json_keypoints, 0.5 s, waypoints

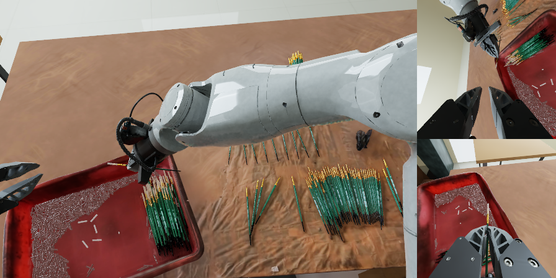R 396 184 168, 10 61 -79, 98 -19 -3, 4. L 347 342 280, 63 -55 -56, -64 5 -77, 13. Camera 97 47 751, 51 -7 -86, -14 -99 0
{"right": {"points": [384.2, 110.4, 262.5, 384.1, 186.1, 168.6, 407.4, 181.6, 168.0]}, "left": {"points": [272.3, 407.2, 346.4, 336.8, 342.3, 267.0, 358.0, 340.8, 292.4]}}

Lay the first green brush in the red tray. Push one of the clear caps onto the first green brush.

{"right": {"points": [346.0, 182.3, 202.8, 375.8, 268.2, 123.8, 391.7, 256.7, 119.8]}, "left": {"points": [272.3, 407.2, 346.4, 336.8, 342.3, 267.0, 358.0, 340.7, 292.4]}}
